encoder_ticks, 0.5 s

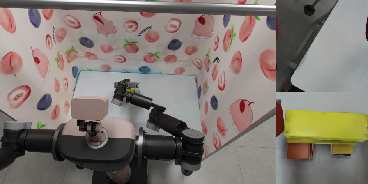R joints -47 123 -160 60 -1 -94 -109, 557 -54 85, 55 1 -84, 2 -100 0, 85. L joints 65 -103 -25 -112 -16 -79 -149, 262 479 362, 58 -5 -82, 46 -80 38, 106. Camera -209 -175 1231, 53 3 -85, 6 -100 0
1513,3452,223,2730,2038,980,810,85,2786,871,1767,776,1863,1146,349,106

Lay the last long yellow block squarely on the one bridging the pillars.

1506,3455,224,2728,2031,980,810,83,2786,871,1767,776,1863,1146,349,106
